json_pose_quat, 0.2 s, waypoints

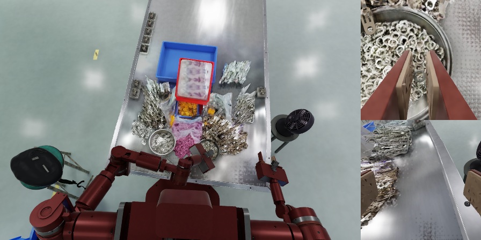R 330 -424 81, 91 -2 -41, -16 -93 -32, 74. L 331 -133 51, 32 -47 -82, -85 -53 -3, 9. Camera 79 4 1167, 37 3 -93, 5 -100 -1
{"right": {"position": [0.330, -0.424, 0.081], "rotation": [0.093, -0.823, 0.158, -0.537], "gripper": 0.074}, "left": {"position": [0.331, -0.133, 0.051], "rotation": [0.132, 0.832, -0.467, 0.268], "gripper": 0.009}}

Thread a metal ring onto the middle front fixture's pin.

{"right": {"position": [0.330, -0.426, 0.083]}, "left": {"position": [0.298, -0.085, 0.061], "rotation": [0.140, 0.816, -0.512, 0.230], "gripper": 0.002}}
